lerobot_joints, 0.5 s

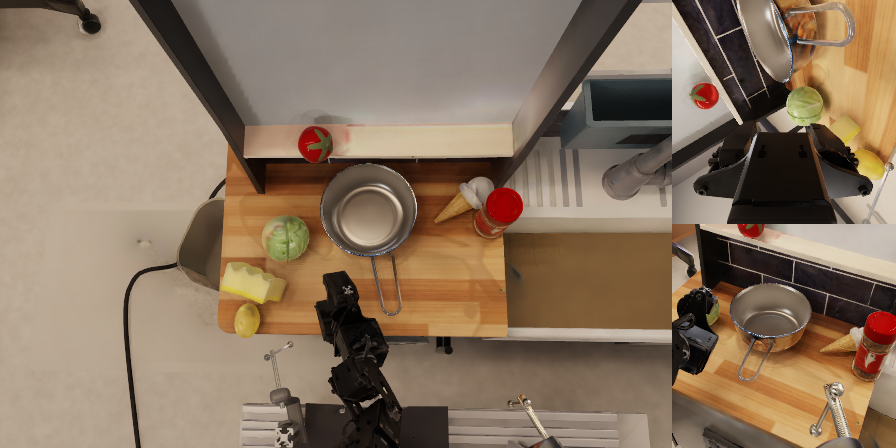R joints -8 -23 82 -49 -41 142, 214 56 109, 82 37 -44, -54 22 -81, 47. Camera 149 0 785, 22 8 -97, 3 -100 -7
{"j1.pos": -8.3, "j2.pos": -22.9, "j3.pos": 81.7, "j4.pos": -48.7, "j5.pos": -40.9, "j6.pos": 141.7, "grip.pos": 96}

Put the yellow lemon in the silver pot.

{"j1.pos": 7.6, "j2.pos": -28.7, "j3.pos": 79.3, "j4.pos": -50.1, "j5.pos": -28.4, "j6.pos": 132.8, "grip.pos": 97}
